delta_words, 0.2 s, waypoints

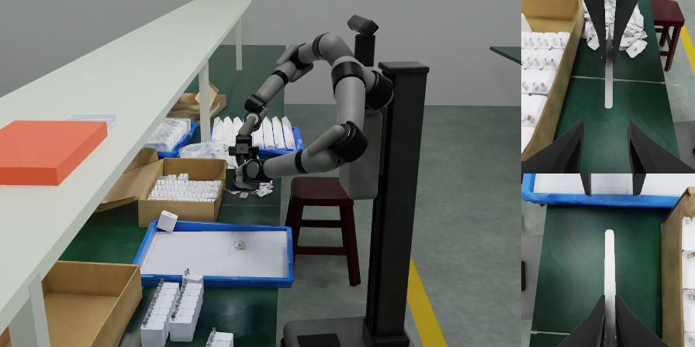R -56 697 1894, 1 82 -58, -100 0 -1, 8. L -56 688 1795, -2 48 88, 100 -1 3, 34. Camera 835, 0 34 94, 100 0 0

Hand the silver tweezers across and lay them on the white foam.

R left 2 up 1 away 1 tipaway 0 close 8 L up 5 away 2 tipaway 0 close 1
